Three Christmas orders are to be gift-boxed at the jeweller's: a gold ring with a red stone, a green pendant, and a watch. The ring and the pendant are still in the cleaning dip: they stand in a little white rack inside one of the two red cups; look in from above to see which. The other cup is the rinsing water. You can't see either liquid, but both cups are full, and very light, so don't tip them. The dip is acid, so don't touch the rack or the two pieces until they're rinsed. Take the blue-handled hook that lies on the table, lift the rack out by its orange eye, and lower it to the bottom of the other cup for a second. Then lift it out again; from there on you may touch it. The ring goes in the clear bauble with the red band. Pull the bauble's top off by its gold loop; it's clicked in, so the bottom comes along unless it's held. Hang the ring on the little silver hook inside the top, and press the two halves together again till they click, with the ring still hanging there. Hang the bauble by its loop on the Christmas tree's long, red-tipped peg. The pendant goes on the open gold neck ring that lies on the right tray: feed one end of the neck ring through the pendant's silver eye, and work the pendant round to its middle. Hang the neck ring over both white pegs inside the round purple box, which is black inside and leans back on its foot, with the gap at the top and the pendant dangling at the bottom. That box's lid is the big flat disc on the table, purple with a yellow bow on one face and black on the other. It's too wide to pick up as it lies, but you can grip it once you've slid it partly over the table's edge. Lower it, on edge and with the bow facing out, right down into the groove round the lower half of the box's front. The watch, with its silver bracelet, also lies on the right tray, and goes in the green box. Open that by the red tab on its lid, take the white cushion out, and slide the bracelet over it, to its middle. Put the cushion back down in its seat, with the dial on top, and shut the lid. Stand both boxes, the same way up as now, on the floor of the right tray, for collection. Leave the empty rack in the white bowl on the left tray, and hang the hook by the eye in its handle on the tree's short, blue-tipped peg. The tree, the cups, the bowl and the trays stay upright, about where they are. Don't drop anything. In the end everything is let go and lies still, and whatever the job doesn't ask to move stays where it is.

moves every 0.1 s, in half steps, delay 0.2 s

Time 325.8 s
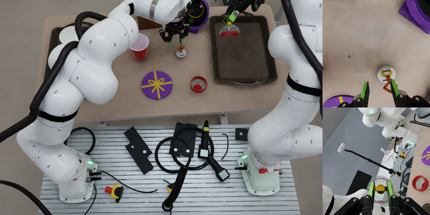C567 R556703430444512418464585537029e603667379 L509759444510598484597494525047e435672356

L509500515480496504500
L502500510492498501500
L502494500e499490496
L501492496e498474488
Le499484492
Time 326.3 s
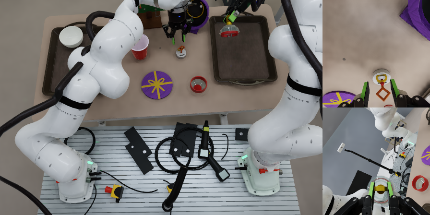C567 R556703430444512418464585537029e603667379 L512760448509595470596500529047e439694369

L498504502e499490494
Le499488494
L500496500e499486492
Le499486494
Le499488494
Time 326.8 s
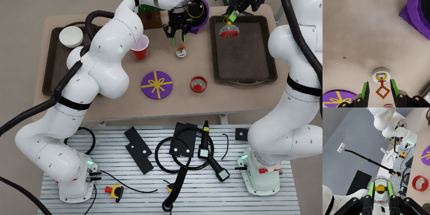C567 R556703430444512418464585538029e603667379 L512760448509595470596500529047e439692368

Le499488494
Le499488494
Le499488494
Le497488494
Le497488494
Le497488494
L503518495
L508532490500502500500
L512536490
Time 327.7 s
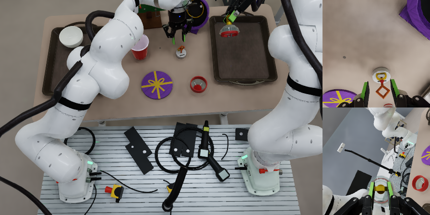C567 R556703430444512418464585538029e603667379 L512760448509595470596500529047e439692368

L507518493
L501510496
L499512496
L502512498500502500500
L503510495
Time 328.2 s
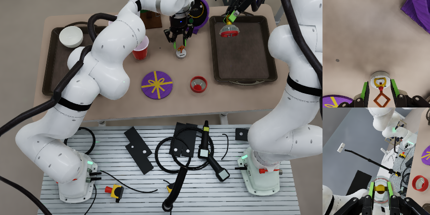C567 R556703430444512418464585538029e603667379 L513766446509595470596500529047e440691367

L502510498
L501512496
L502512498
L501510496
L501508496
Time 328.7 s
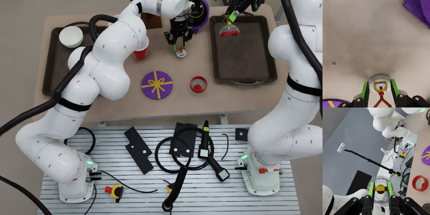C567 R556703430444512418464585538029e603667379 L514770445508595469596500528047e441691366

L502504498
hold
L500500500500500500460
L500500500500500500460
L500500500500500500460
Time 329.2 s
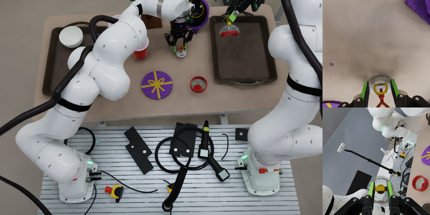C567 R556703430444512418464585538029e603667379 L514771444508595470596500528045e441691366

L500500500500500500467
L500500500500500500473
L500500500500500500473
L500500500500500500473
hold
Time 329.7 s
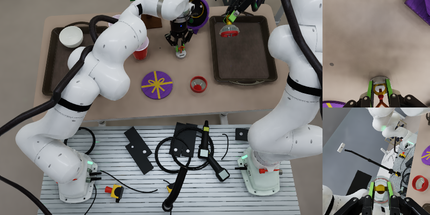C567 R556703430444512418464585538029e603667379 L514771444509595470596500528028e441691366

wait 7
L500494500
L500488500
L500482500
L500482500
L498460502
L497438507
L489426504506506509490
L480436500510514519490
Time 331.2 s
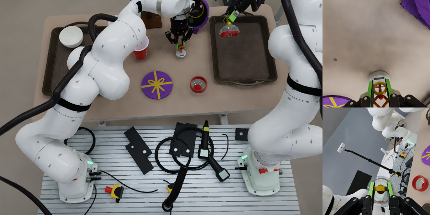C567 R556703430444512418464585538029e603667379 L514764445509595470596500528028e441690366

L473460487518526531490
L464470482524532540490
L459474477526534544490
L459470475526534544490
L460470479526534542490
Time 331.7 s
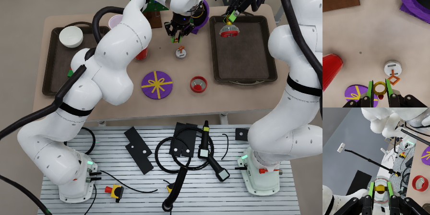C567 R556703430444512418464585538029e603667379 L507751443480597485597521510028e445687360

L463472476526536542490
L467468474526536542490
L466466472528534544490
L470464471528534542490
L474466470526534542490
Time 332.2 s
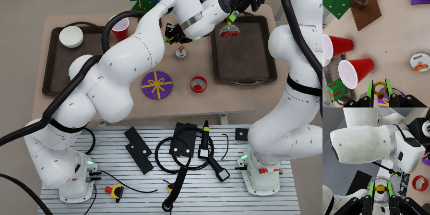C567 R556703430444512418464585538029e603667379 L498743437445581519581558489027e448673342

L480464469526534542490
L484462468528534542490
R471464499 L492462467528536542490
R442428496 L492460465526534542490
R411424492 L496460466526534542490
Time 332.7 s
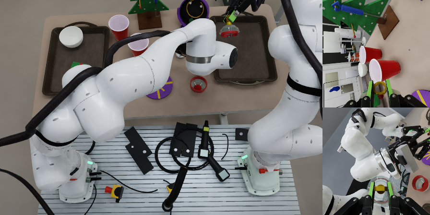C567 R555702430444512418464585537029e603666379 L494733428431547555548587486027e446663327

R401450492 L502462465526534542490
R393502495 L508464464526534542490
R394528497 L510462466526534542490
R397548494 L514462467526534542490
R404550495 L514464467526534542490
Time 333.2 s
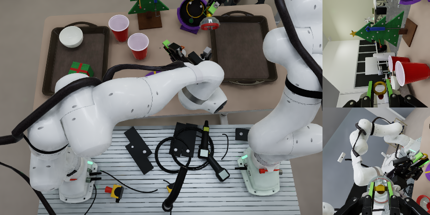C567 R532692429444513418464585538029e597665377 L497724419444505583507600499027e442658317

R402544496 L521466468526534542490
R397536494 L522468467526534542490
R436518497 L523466469526534542490
R482504501 L525466469526536542490
R513494506 L511480484515520524490
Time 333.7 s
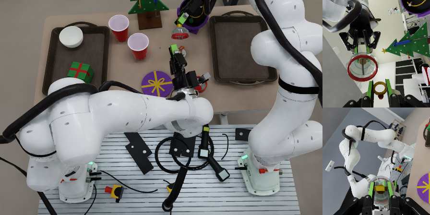C567 R506703427444512418464585537029e589668379 L503715410478468592472592526027e438654312

R508496501 L498492498505504505490
R495500495 L499494506
hold
R505498503 L494502501
R504498499 L494500501
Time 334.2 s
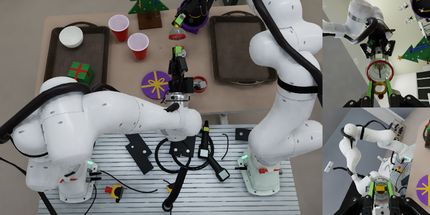C567 R505703427444512418464585537029e588669380 L506712407495457590464585538027e434652311

hold
hold
hold
hold
L497496507
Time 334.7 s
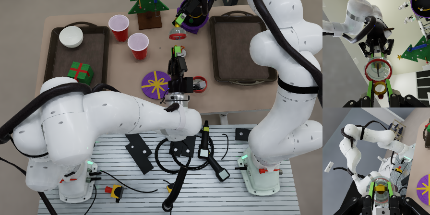C567 R506703427444512418464585537029e588668379 L506712407494457590463585538027e434652311

L494490513
L493486520498502500490
L495486519
L495488517
L497490515
L501494514
L501492516
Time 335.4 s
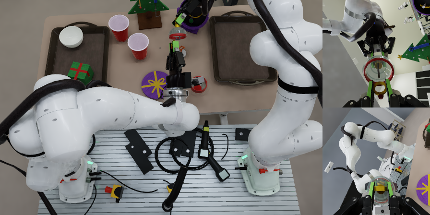C567 R506703427444512418464585537029e588668379 L504709411495458590464585538027e431651312

L503492516
L503494514
L506496513
L510498512
L514500510
